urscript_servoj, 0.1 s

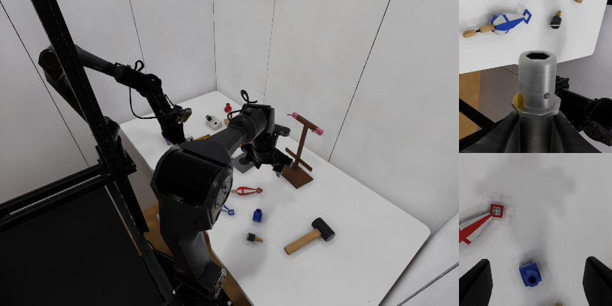R joints 25 85 -66 -10 57 10, 313 -189 196, 34 3 -94, 31 -95 8, 60. L joints -27 70 -37 -64 52 5, 160 52 202, 0 -80 -60, 13 -60 79, 18. Camera -83 -512 696, 46 59 -67, 79 -61 0
servoj([0.4344, 1.4877, -1.1526, -0.1685, 0.9933, 0.1794]) # right
rq_move(102) # right
servoj([-0.4685, 1.2136, -0.6436, -1.1179, 0.9053, 0.0827]) # left
rq_move(210) # left

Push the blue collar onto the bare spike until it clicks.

servoj([0.3853, 1.5166, -1.0944, -0.1197, 0.9794, 0.2811]) # right
rq_move(255) # left
